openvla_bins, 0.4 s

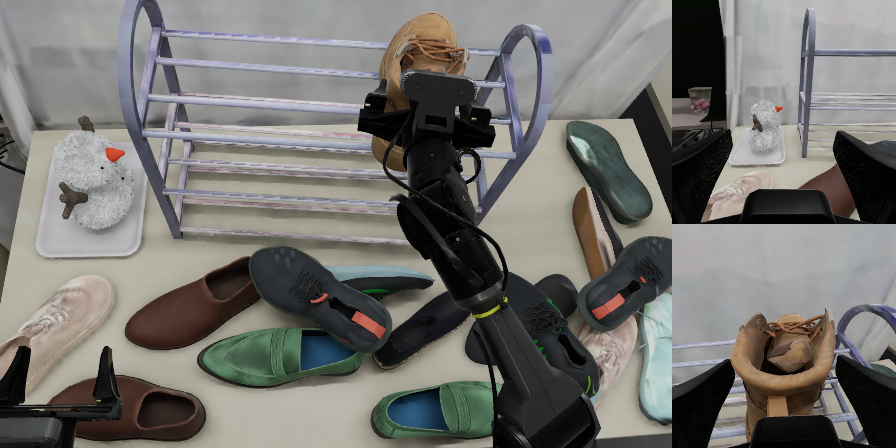R 114 -166 726, 7 -71 70, 99 13 3, 100. L -366 181 758, -2 -91 42, 99 3 10, 100. Camera 1046, 9 -44 -90

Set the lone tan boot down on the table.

128 119 133 128 128 128 245 128 128 128 128 128 128 255
